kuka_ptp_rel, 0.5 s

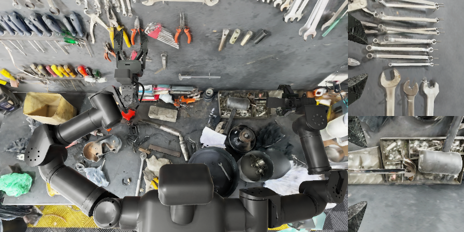R joints -24 -68 17 -91 20 7 65, 543 -509 216, 48 0 -88, 88 0 48, 95. L joints 89 120 106 -124 79 4 63, 605 183 660, 95 1 31, 1 -100 0, 57. Camera 55 19 1273, 34 1 -94, 1 -100 -1

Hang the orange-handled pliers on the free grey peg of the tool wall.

L: PTP_REL {A1 -4.06, A2 -1.88, A3 2.71, A4 -4.07, A5 6.00, A6 3.94, A7 2.20}
L: GRIP(94.6)
